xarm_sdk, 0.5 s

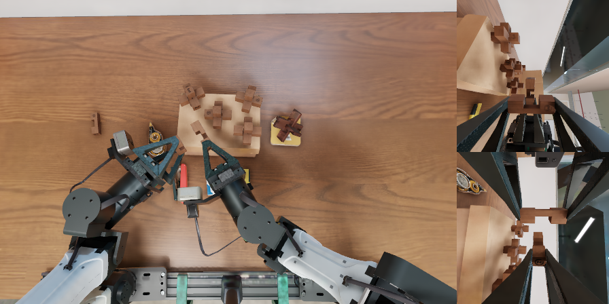R 285 47 193, 87 49 -1, 0 2 100, 17. L 283 110 197, 71 -71 -1, 2 0 100, 61. Camera 145 4 705, 25 1 -97, 0 -100 -1
right.set_servo_cartesian([285.1, 47.3, 193.0, 90.8, 0.8, 119.6])
right.set_gripper_position(163)
left.set_servo_cartesian([283.5, 110.3, 197.4, 90.6, 0.6, 45.0])
left.set_gripper_position(569)

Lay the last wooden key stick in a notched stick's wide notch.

right.set_servo_cartesian([284.9, 47.6, 192.6, 90.8, 0.8, 119.7])
right.set_gripper_position(0)
left.set_servo_cartesian([287.8, 101.8, 195.5, 90.5, 0.7, 45.5])
left.set_gripper_position(191)
